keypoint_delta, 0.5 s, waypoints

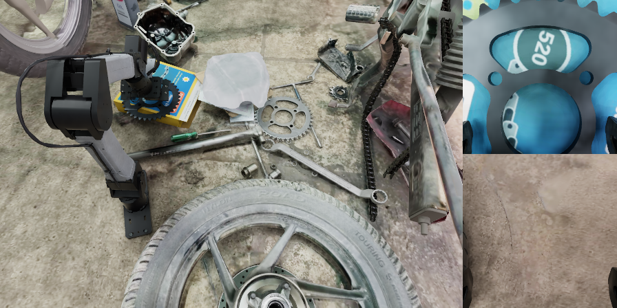R 197 470 -420, 49 87 10, 22 -1 -98, 98. L -274 711 687, -5 90 43, 100 5 1, 98. Camera 779, -1 84 54, 100 1 0

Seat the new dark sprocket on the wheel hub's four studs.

R500500500 L500504503500500502500500502
